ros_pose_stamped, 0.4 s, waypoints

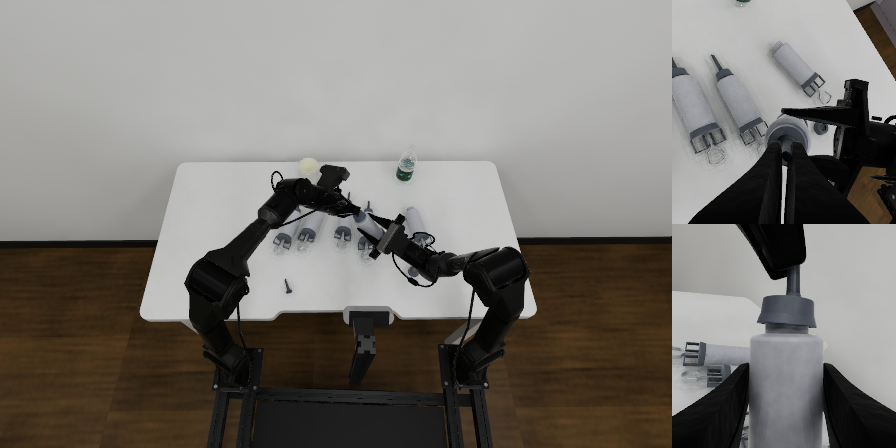R 346 -48 191, 66 74 -10, 73 -61 31, 43. L 350 -4 265, 24 -63 -74, -54 -72 44, 5. Camera -164 45 1079, 50 -1 -87, -1 -100 0
right_pose: {position: {x: 0.3462, y: -0.0476, z: 0.1906}, orientation: {x: -0.621, y: -0.406, z: -0.647, w: 0.177}}
right_gripper: {position: 0.0431}
left_pose: {position: {x: 0.3505, y: -0.0041, z: 0.2654}, orientation: {x: 0.904, y: -0.230, z: 0.210, w: 0.295}}
left_gripper: {position: 0.0052}

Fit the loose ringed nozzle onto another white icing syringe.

right_pose: {position: {x: 0.3462, y: -0.0471, z: 0.1930}, orientation: {x: -0.619, y: -0.404, z: -0.650, w: 0.177}}
right_gripper: {position: 0.0304}
left_pose: {position: {x: 0.3489, y: -0.0031, z: 0.2652}, orientation: {x: 0.904, y: -0.230, z: 0.209, w: 0.294}}
left_gripper: {position: 0.0000}
